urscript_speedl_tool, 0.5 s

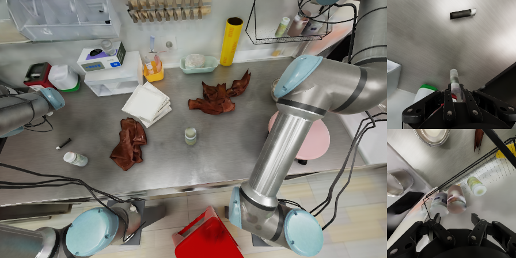R 555 414 840, 28 84 46, -87 2 49, 87. L -755 618 419, -32 87 38, -77 0 -64, 25. Camera 746, 0 90 43, 100 0 0

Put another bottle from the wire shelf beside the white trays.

speedl(in_tool([0.000, 0.000, 0.000, 0.00, 0.00, 0.00]), a=5) # right
rq_move(0) # right
speedl(in_tool([0.031, -0.173, -0.055, 0.15, -0.01, 0.27]), a=5) # left
rq_move(255) # left
